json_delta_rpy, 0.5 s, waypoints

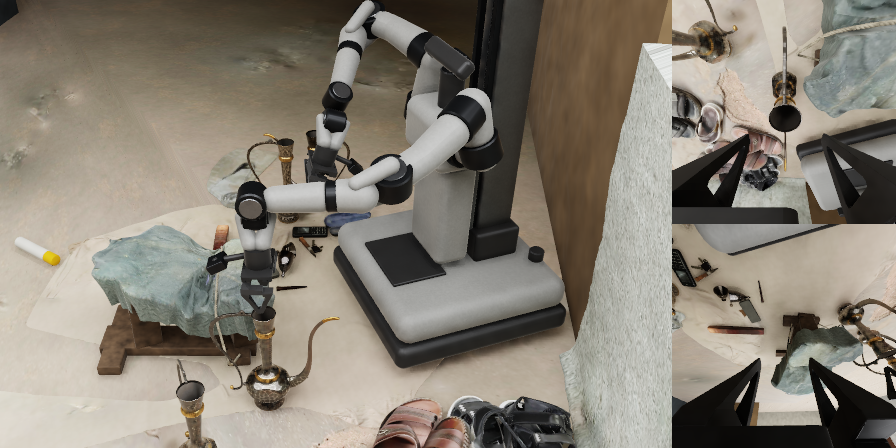R 299 -109 381, 32 -3 -95, 19 98 4, 61. L 512 188 333, -3 1 -100, -34 -94 0, 89. Camera 781 1444 1393, -27 -78 -56, -94 33 0

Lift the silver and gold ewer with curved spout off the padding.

{"right": {"position": {"x": 0.7, "y": 17.3, "z": 13.9}, "rotation": {"roll": -1.8, "pitch": -4.0, "yaw": 13.2}, "grip": 0.67}, "left": {"position": {"x": 3.2, "y": -2.7, "z": 3.3}, "rotation": {"roll": 0.0, "pitch": -0.7, "yaw": -0.4}}}
